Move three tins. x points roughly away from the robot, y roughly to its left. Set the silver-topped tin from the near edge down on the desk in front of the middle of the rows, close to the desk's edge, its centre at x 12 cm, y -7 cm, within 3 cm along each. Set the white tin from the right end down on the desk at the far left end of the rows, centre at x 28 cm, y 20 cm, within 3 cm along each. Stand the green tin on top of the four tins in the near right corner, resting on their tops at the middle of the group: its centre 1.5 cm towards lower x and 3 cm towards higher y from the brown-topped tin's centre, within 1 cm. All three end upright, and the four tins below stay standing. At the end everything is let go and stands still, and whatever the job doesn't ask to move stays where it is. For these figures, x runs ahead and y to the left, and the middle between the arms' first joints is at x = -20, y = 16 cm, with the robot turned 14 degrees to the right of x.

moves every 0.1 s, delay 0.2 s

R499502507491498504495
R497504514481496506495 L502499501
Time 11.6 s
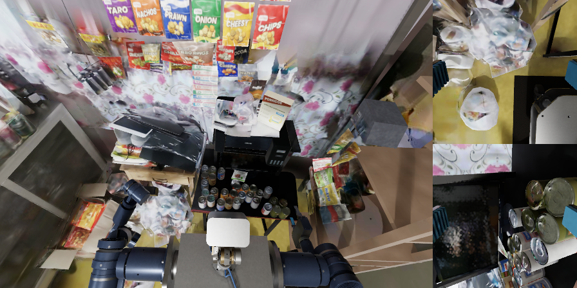C552 R619785349502536593498593464092e578756218 L405789375499596529600502499092e384767316

R495505520475495507492 L502499501
R492507521471494510493e582562605
R488505522470494510491e585541624
R490506519470493507493e560511626
R479507517471493509492
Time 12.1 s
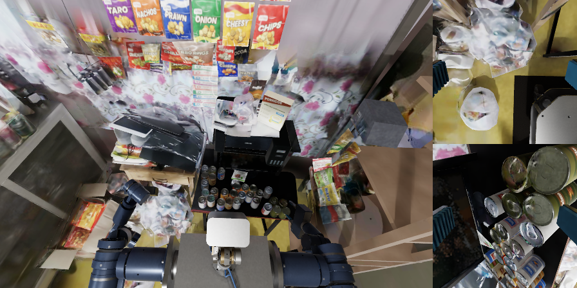C552 R614789357484569571486569429080e596779255 L405789375499596529600502499092e383767316

R472510514471494510493
R466512511473495510492
R462513508474495510494e500481545
R470511506479496507495e506485531
R480508504484497505500
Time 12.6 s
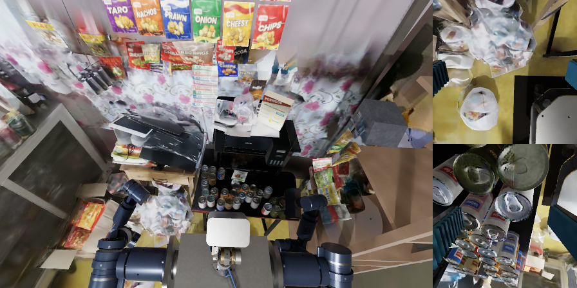C552 R601795363464589528487525404067e610777301 L405789375499596529600502499092e383767316

R492504503492499502500
R500501502
R503502500
R503501500
R503501501
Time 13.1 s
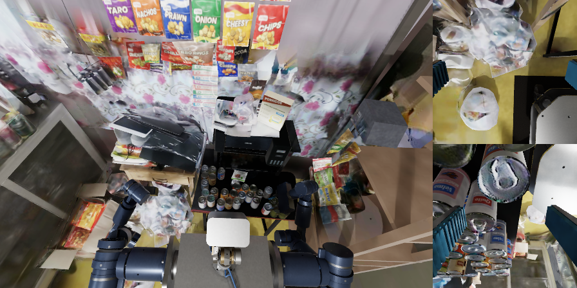C552 R591798365454589504492500400064e611772311 L405789375499596529600502499092e383767316

R503501501
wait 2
R499511501500497500500
R497521501500494500500
R498524500500496499500
R499523500e512506488
R500520499e514505489
R501518499
R501510500499499500475
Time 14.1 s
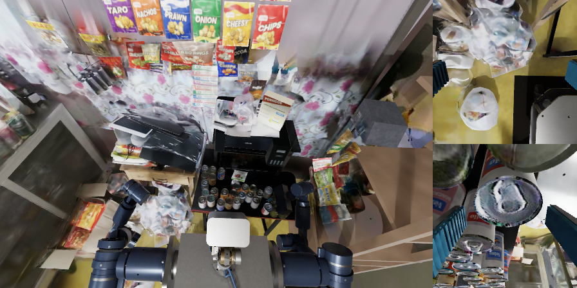C552 R590808366455589502497501400063e614774307 L405789375499596529600502499092e383767316

R501503500500499500475
R501500500500500500488
R500501499500500500487
R500500500500500500487
hold
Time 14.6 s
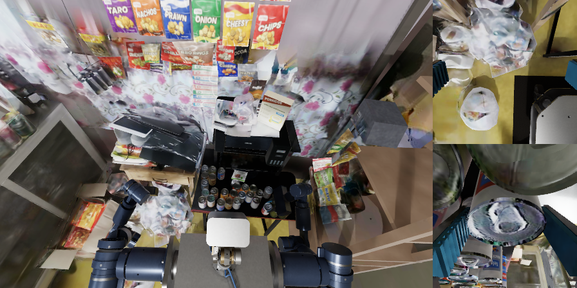C552 R590812365454589501498500400052e615775305 L405789375499596529600502499092e383767316

hold
R499490500
R497480499
R486478494501510500490
R475481489501520500490
R465491488500525501490e472511472
R460498491500528501490e468510465
R458501495500528500490
